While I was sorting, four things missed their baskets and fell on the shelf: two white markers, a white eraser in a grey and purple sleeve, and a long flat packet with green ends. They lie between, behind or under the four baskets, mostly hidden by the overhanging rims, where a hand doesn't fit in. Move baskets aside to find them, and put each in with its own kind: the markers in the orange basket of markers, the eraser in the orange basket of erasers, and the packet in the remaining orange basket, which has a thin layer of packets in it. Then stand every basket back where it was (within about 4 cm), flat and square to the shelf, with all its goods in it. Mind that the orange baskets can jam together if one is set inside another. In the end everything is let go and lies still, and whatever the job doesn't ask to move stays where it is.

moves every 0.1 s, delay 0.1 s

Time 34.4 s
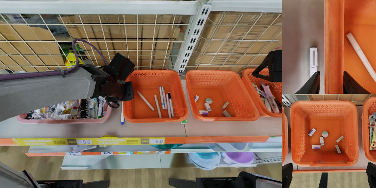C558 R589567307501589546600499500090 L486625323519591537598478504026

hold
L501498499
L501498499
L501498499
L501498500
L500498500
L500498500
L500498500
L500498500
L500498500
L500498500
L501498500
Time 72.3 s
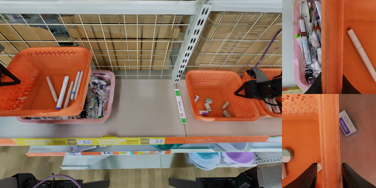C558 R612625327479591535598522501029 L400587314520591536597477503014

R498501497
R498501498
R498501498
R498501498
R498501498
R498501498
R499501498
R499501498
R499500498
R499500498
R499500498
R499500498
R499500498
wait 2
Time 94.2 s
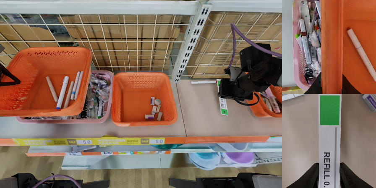C558 R589616321508595530597499478025 L400587314520591536597477503014

R529473509506504501490
R527476507504503501490
R528477506503503501490
R536475508504505501490
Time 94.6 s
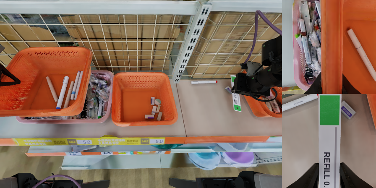C558 R601610322511594531596498471025 L400587314520591536597477503014

R529479507504504501490
R528480507503504501490
R529479507503504502490
R536477509503505501490
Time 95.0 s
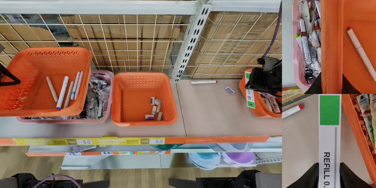C558 R612605323514594530593498464025 L400587314520591536597477503014

R530480507504504501490
R528481506503504501490
R530482506503504501490
R538480508503506501490
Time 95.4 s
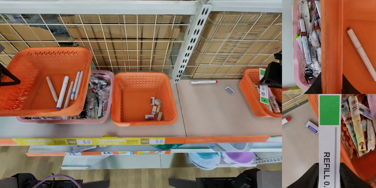C558 R623601324516594529590498457025 L400587314520591536597477503014

R541489508504507500490
R540498507503507501490
R531503506503505501490
R527512509504504500490
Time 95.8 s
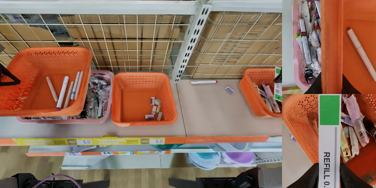C558 R637601324519595527586498448025 L400587314520591536597477503014

R525518510505504499490
R526523513506504499490
R527531512506505499490
R526535511506505499490
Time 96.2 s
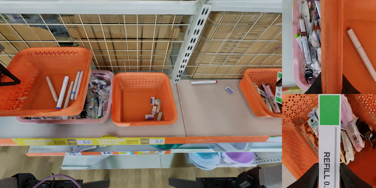C558 R644610325519595525583498444025 L400587314520591536597477503014

R525536512506505498490
R521524513507504498490
R517522512506504498490
R513519510506503499490
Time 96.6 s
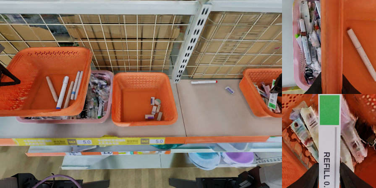C558 R649621325520595524581498441025 L400587314520591536597477503014

R511520508505503499490
R509519506504503500490
R507516505503503500490
R506511505504502500490
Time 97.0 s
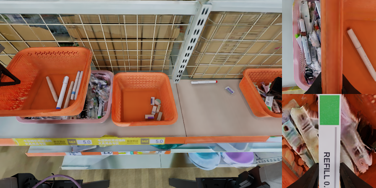C558 R650628325520595523580498441025 L400587314520591536597477503014

R505509505504502500490
R504509504504502500490
R503509504503502500490
R503507504503502500490
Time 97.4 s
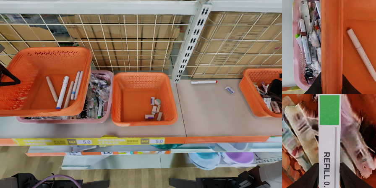C558 R650631325520595523580498440025 L400587314520591536597477503014

R503506504503502500490
R503507505504502500490
R503505504504501500490
R503503504504501500490
